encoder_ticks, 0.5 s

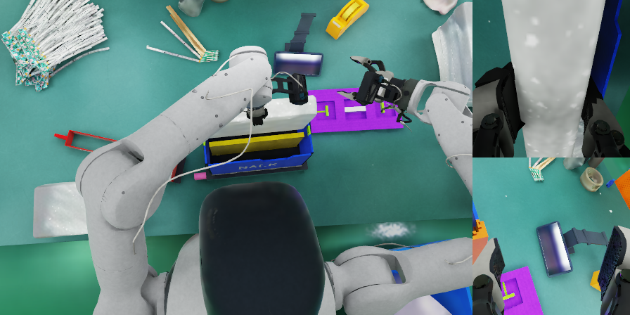R joints -118 18 112 -93 -37 -40 -23, 494 -285 343, 49 78 -38, 85 -34 40, 84. L joints 125 95 -137 -74 -47 -36 -59, 410 -54 343, 1 -12 -99, -100 -5 0, 46. Camera 147 17 1279, 16 -1 -99, -6 -100 0
706,2258,3325,992,1629,1597,1789,84,3468,3130,487,1204,1518,1634,1380,46

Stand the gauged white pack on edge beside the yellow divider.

706,2258,3325,992,1629,1597,1789,84,3545,3144,507,1168,1612,1690,1474,25
